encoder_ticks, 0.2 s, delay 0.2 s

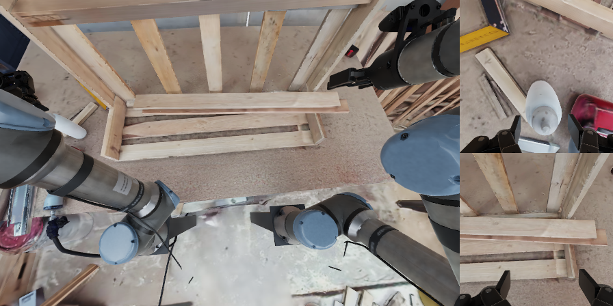R joints -72 -54 -111 -77 82 16, 379 -362 418, 49 0 -87, 0 -100 0, 88. L joints -39 -110 -89 -72 90 116, 487 701 171, 0 0 -100, -90 -43 0, 64. Camera 73 -19 761, 34 -5 -94, -6 -100 3
1226,1436,782,1175,2977,2227,88,1606,801,1038,1230,3073,3365,64

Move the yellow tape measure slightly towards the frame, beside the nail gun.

1226,1436,782,1175,2977,2227,88,1620,868,1031,1183,3086,3414,87
